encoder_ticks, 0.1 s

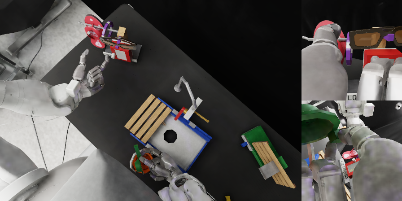R joints 70 -47 -26 104 -16 6 5, 218 35 136, -47 87 13, -34 -32 89, 11, tips -38 -89 191, -36 -106 191, -19 -80 96, 0 -82 92, 20 -87 81. L joints 15 -84 27 110 82 41 19, 378 413 196, 84 31 44, 54 -56 -63, 69, tips -52 63 200, -51 142 200, -17 78 100, 1 80 93, 21 83 84. Camera 261 25 998, 15 14 -98, 68 -73 0
2842,1516,1749,3226,1863,2114,2102,11,-38,-89,191,-36,-106,191,-19,-80,96,0,-82,92,20,-87,81,2216,1096,2352,3297,2979,2509,2263,69,-52,63,200,-51,142,200,-17,78,100,1,80,93,21,83,84

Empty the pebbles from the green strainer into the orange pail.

2833,1511,1752,3224,1880,2115,2109,0,-38,-89,191,-36,-107,191,-19,-80,96,0,-82,92,20,-87,81,2216,1096,2352,3297,2979,2509,2263,71,-52,63,200,-51,142,200,-17,78,100,1,80,93,21,83,84
